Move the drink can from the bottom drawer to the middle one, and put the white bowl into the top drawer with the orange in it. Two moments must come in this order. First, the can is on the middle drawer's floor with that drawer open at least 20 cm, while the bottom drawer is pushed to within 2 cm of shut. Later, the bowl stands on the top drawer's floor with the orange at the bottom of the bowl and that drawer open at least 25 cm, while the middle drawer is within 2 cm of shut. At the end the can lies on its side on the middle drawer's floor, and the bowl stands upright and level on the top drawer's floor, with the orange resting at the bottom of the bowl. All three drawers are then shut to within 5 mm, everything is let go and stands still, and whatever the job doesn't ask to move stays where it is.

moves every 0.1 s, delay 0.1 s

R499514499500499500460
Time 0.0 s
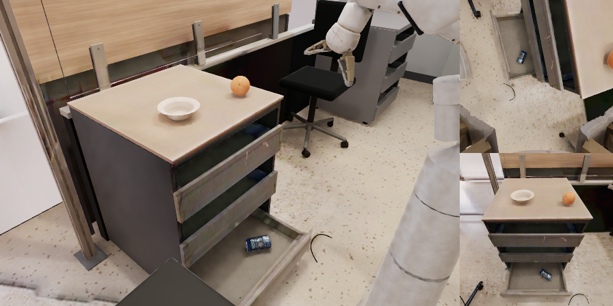C533 R577590507467594507559527423175e666549439

R498529498500497501460
R498547497500496501460
R498557496500495502473
R498565495500494501485
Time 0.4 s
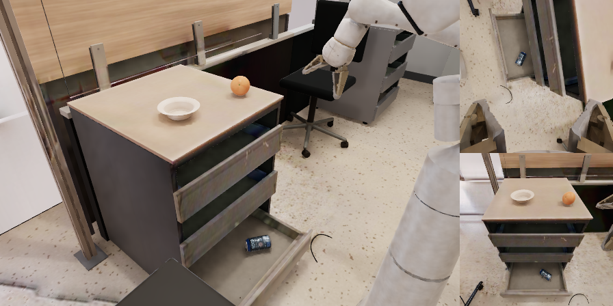C533 R575607506463593506562530428120e667549438

R499569496500495501495
R498570495500494501500
R499570495500494501500
R498570495500494501500
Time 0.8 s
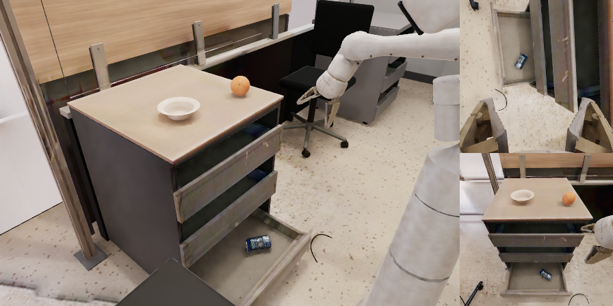C533 R572634505460591504568533434115e667551440

R498570495499494501500
R498570495501490503500
R498571495502485505500
R499572495503480507500
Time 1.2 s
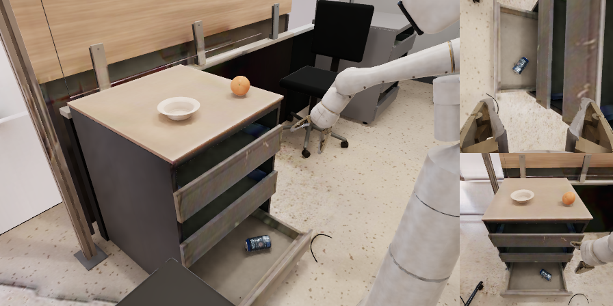C533 R570661503454589501575539447115e664555449

R497572495504477509500
R499573494503477509500
R499573494503477509500
R497572496503478510500
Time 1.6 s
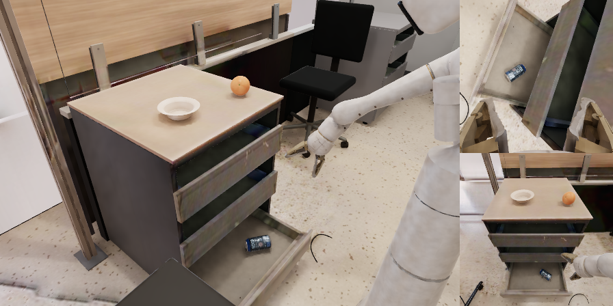C533 R567689501444582489583553481115e664570467

R496572495503477511500
R495571496503477511500
R494572497503477511500
R491566499506477509500
